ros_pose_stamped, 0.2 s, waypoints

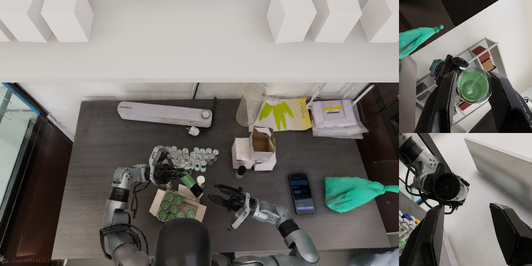R 222 -68 235, 29 91 29, 46 -40 80, 41. L 275 24 245, -11 -93 35, -45 36 82, 29. Camera 53 -16 1038, 42 -1 -91, 0 -100 1
right_pose: {position: {x: 0.2225, y: -0.0682, z: 0.2352}, orientation: {x: -0.257, y: -0.537, z: -0.795, w: 0.113}}
right_gripper: {position: 0.0415}
left_pose: {position: {x: 0.2753, y: 0.0239, z: 0.2455}, orientation: {x: 0.543, y: -0.174, z: 0.161, w: 0.806}}
left_gripper: {position: 0.0289}

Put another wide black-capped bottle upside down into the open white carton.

right_pose: {position: {x: 0.2306, y: -0.0806, z: 0.2276}, orientation: {x: -0.320, y: -0.517, z: -0.785, w: 0.117}}
right_gripper: {position: 0.0417}
left_pose: {position: {x: 0.2698, y: 0.0234, z: 0.2401}, orientation: {x: 0.550, y: -0.237, z: 0.171, w: 0.782}}
left_gripper: {position: 0.0000}
